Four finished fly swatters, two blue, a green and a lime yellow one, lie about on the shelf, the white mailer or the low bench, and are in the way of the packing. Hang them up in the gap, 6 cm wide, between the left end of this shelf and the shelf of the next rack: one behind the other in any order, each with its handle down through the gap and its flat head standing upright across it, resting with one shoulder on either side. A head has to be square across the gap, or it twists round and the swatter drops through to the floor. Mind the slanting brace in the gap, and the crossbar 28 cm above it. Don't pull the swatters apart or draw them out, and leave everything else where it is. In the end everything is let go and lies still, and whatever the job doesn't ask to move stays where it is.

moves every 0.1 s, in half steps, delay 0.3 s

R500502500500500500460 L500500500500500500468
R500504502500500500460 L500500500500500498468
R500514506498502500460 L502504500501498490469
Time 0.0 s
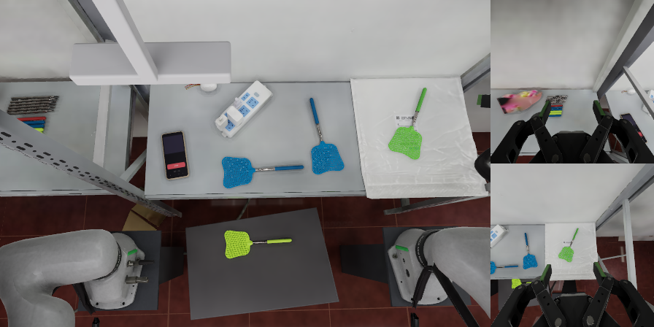C576 R647679336498589546600499505090e638634186 L345677331499554584600498502091e397645173

R501524512498504502468 L504506502499498484480
R502550526496510502478 L510514503499494466490
R503570538494516504487 L516518505498492452500
R504604554490522503500 L521524510495490431500
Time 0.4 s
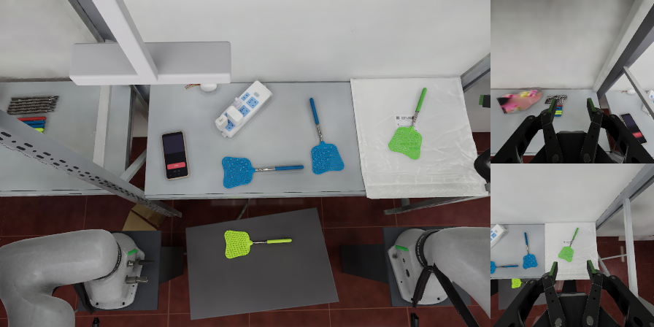C576 R647681336498589545600499505058e638633188 L345677331499554584600497503060e397645173

R505626567488528503500 L525526512495490417500
R508650577484532503500 L527528516487488407500
R511664585482536503500 L527528516484488400500
R513672591482536505500 L527528518476486398500
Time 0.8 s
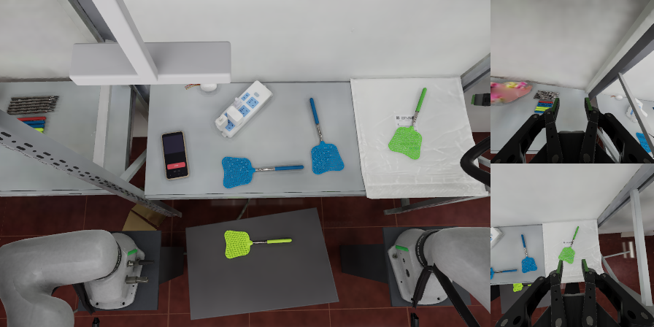C576 R646693341500591542600501497045e637625197 L348682331509554584595469509059e394645174

R511678593482538505500 L525530518470486395500
R511676593482536505500 L523532518464488397500
R509672593484534503500 L521532518460488398500
R507660585486528501500 L519532518454490402500
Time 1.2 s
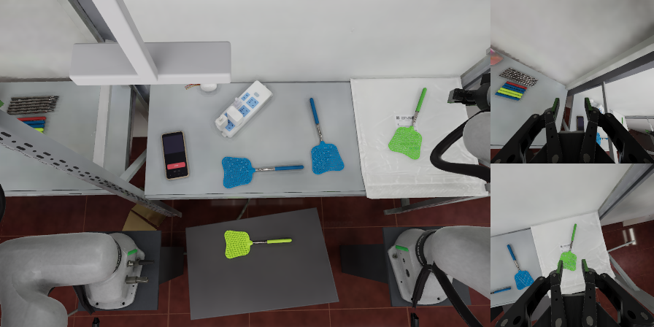C576 R647717351505594535598502481045e635612222 L353688333530551581566428520059e387642177

R506650577488522501500 L519532518450490404500
R503626560492516501500 L517534517443492405500
R504602550496512504500 L517534517439494409500
R503572538500510502500 L515534517435496412500
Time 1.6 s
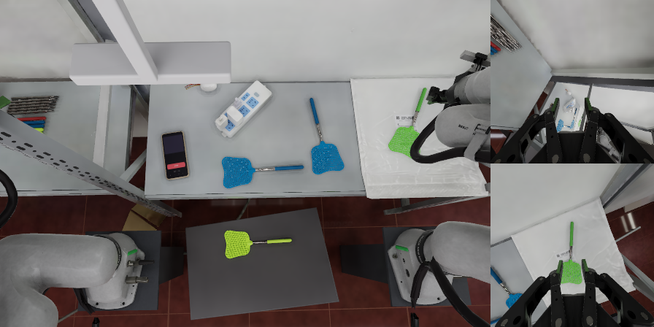C576 R648741360510596526594500467045e636607254 L357694334551545573522411540059e378635184

R502548530502506502500 L513534519431498416500
R504524522 L513536519426500420500
R507508519 L513536519424502424500
R507498515 L513536519419504429500
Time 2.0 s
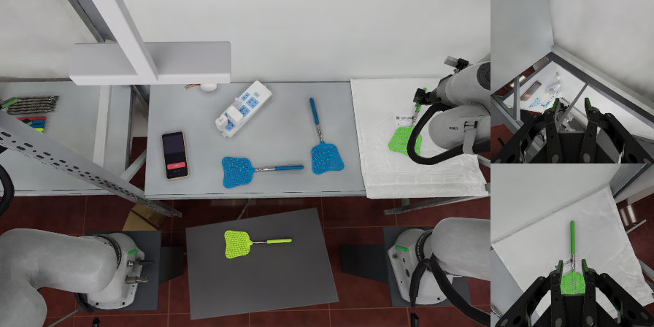C576 R648756364509597523593500462045e641610273 L362700335571536560476431569059e368627200

R507494513 L513534519417506433500
R507494511 L511532519415510437500
R507496511 L511530519413512439500
R507496511 L513528519410514443500
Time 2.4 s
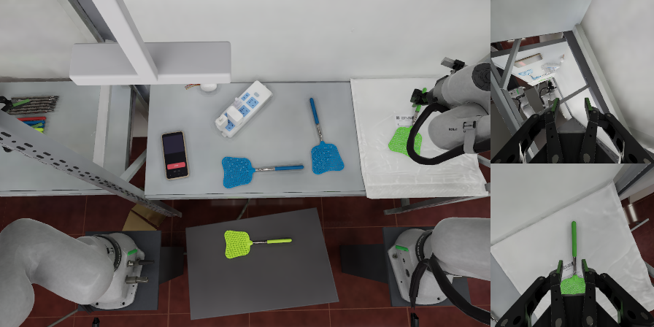C576 R648757365509597523593500462045e642611276 L366706336583528548460471587059e359623215

R507496509 L513526519410516445500
R505498508 L515526513408520450500
R505498506 L513528513408522450500
R504498506 L511528513411524455500
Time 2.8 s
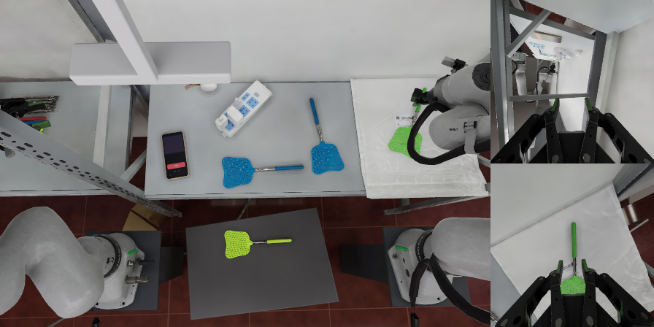C576 R648757365509597523592500462045e642611276 L369712338593520532464525590059e349624232

R504498506 L509530513415524459500
R504498506 L507526513425524466500
R504498506 L503524512434522471500
R504498506 L499516510452518478500
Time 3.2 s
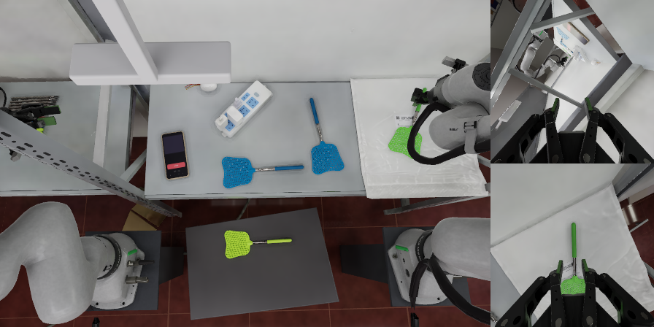C576 R648757365509597523592500462045e642611276 L373718339599510513484573566059e339633244

R504498506 L495512508463516483500
R504500504 L492506505477512488500
L490502503487508493500
L490498501492506495500
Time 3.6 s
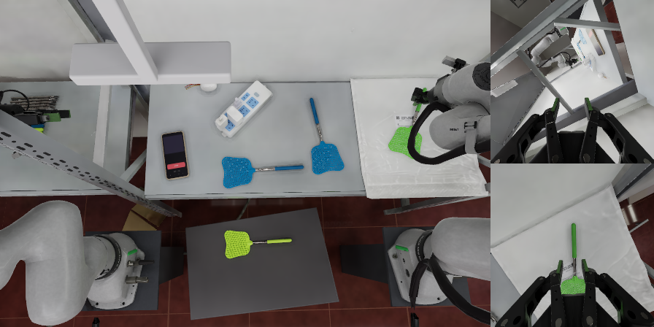C576 R648756366510597524592500462045e642611276 L375721340600503505495588548059e334640250

L490498499496506496500
L492498499498506498500
L492498501
L494498502
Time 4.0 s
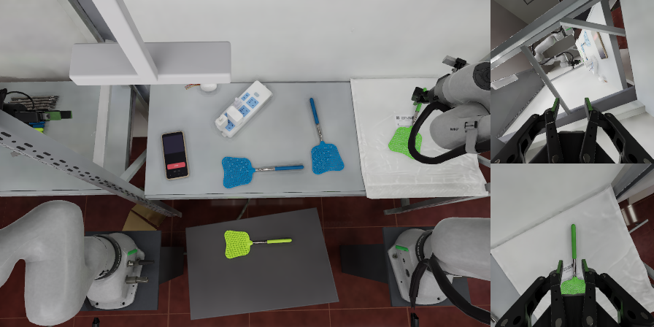C576 R648757366510597524592500461045e642611276 L375721340600501503498590543059e332643251

L494498502
L494498502
L494498502
L494498502
L494498502
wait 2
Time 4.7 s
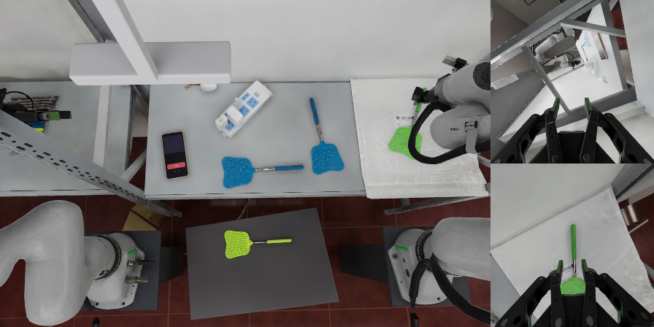C576 R649757366510597524592500461045e642611276 L374721340600501502498591543059e332643252

hold
hold
hold
hold
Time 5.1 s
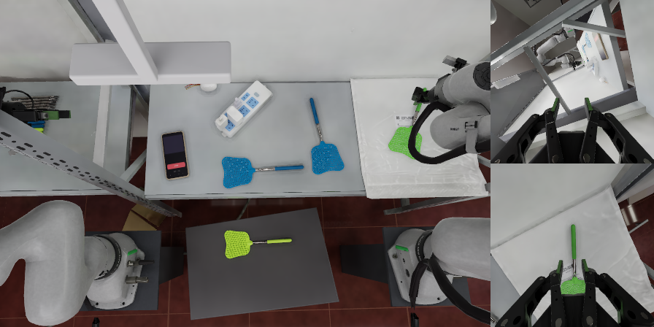C576 R649757366510597524592500461045e642611276 L374721341600500501499591542059e331644252

hold
R500502500
R502506500
R506522502
R511536507
R513552509
R511564515
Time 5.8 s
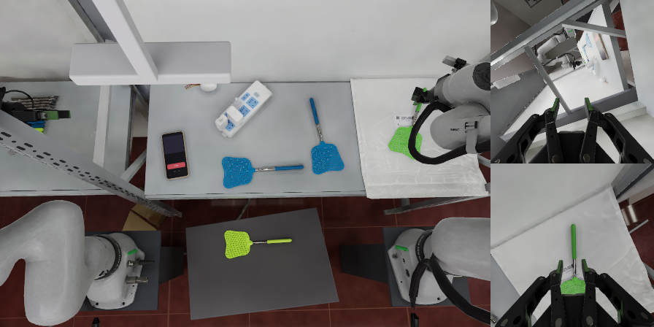C576 R649758366510597524592500462045e643612278 L373721340600500501500591542059e331644252

R503558516
R499546516
R495528516
R495514512
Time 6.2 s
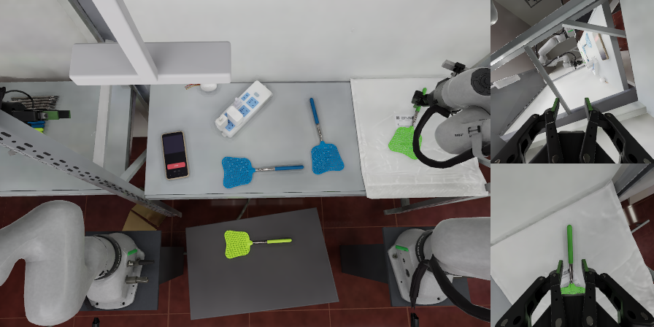C576 R652765367509597524592501461045e645615283 L373721340600500501500591542059e331644252

R495504510
R498500506
R498498504
R498498504
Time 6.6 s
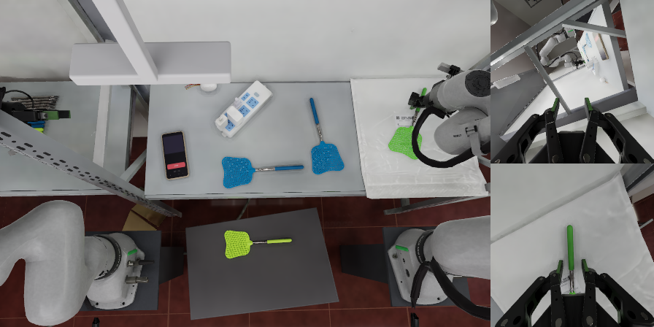C576 R651769368509597524592501461045e645617289 L373721340600500501500591542059e331644252

R496498504
R496498504
R496498504
R496498504
R496498502
R496498502
R496498502
R496498502
R496498502
R496498502
R496498502
hold
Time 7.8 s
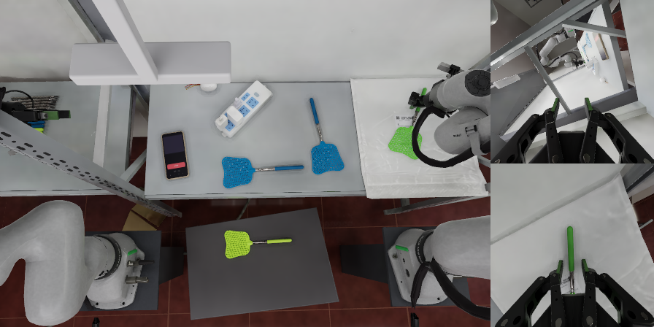C576 R651768368509597524592501462045e645618289 L373721340600500501500591542059e331644252

hold
hold
hold
R502500500500502500460
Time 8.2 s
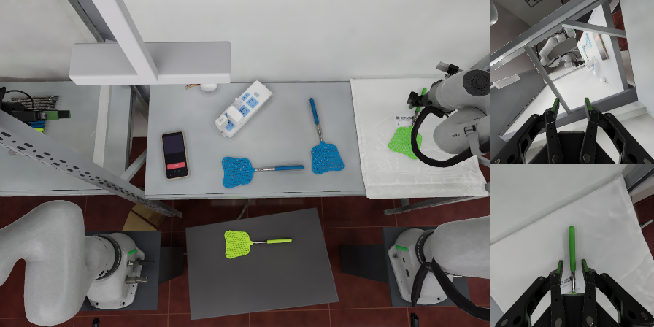C576 R651768368509597524592500462045e645618289 L373721340600500501500591542059e331644252

R502500500500502500460 L502500500
R500500500500500500460 L502500500
R500500500500500500468 L504502500
R500500500500500500478 L508502501
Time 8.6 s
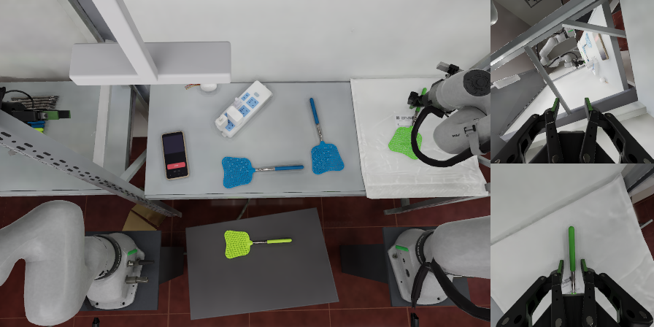C576 R651768369510597524592501461032e645618289 L373721340600500501500591542059e331644252

R500500500500500500487 L512504501
R500496500500500500488 L516504499
R500492500500500500488 L518506499
R500476500 L522506500
